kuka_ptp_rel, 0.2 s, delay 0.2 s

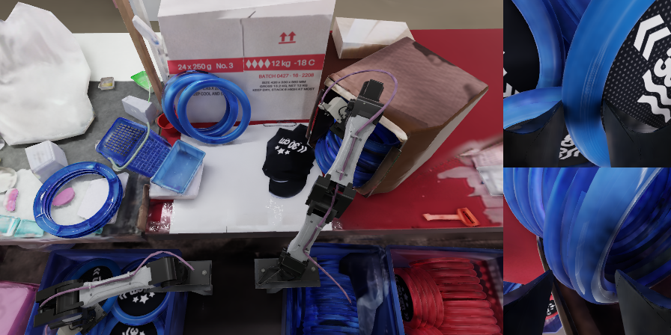R joints -28 117 132 -78 0 -71, 392 -438 256, 40 -22 -89, 59 -68 43, 61. L joints 105 174 95 5 -5 -31, -106 599 -325, -15 23 -96, 68 73 7, 38. Camera -122 -49 995, 48 -2 -88, -3 -100 1

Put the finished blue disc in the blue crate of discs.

R: PTP_REL {A1 -0.08, A2 0.00, A3 -0.92, A4 0.91, A5 -0.04, A6 -0.07}
R: GRIP(61.9)
L: PTP_REL {A1 -0.12, A2 0.98, A3 0.56, A4 0.77, A5 -0.13, A6 -0.48}
L: GRIP(0.0)
